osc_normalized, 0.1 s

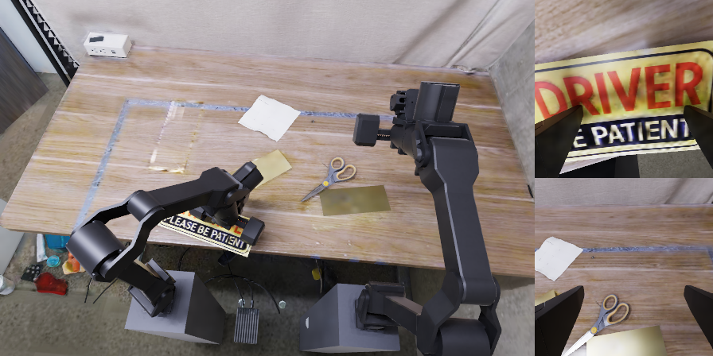R 354 -246 277, 76 3 -65, 1 -100 -2, 86. L 186 107 15, 0 0 -100, -39 -92 0, 86. Camera -103 3 838, 48 1 -88, 7 -100 2

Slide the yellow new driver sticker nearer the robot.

[0.000, 0.000, 0.000, 0.000, 0.000, 0.000, -1.00, 0.002, -0.034, -0.002, -0.004, 0.001, 0.032, -1.00]
